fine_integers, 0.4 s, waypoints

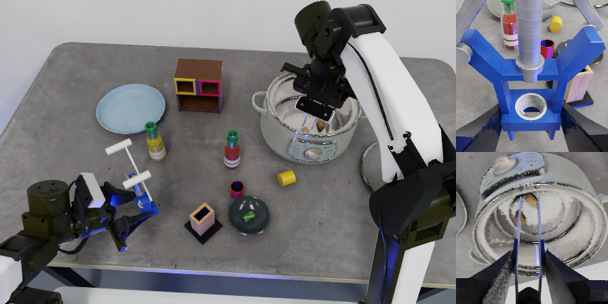R 426 -206 234, 36 -14 -92, 46 89 4, 28. L 224 154 104, 52 -74 -42, -81 -58 1, 46. Camera -78 -30 726, 58 2 -81, 5 -100 1
42630,-20596,23445,6648,26675,-759,2802,22351,15431,10352,20424,-10458,13003,4595

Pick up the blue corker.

47651,-23972,21368,4060,26910,-834,2354,22372,15438,10357,20422,-10458,13005,0
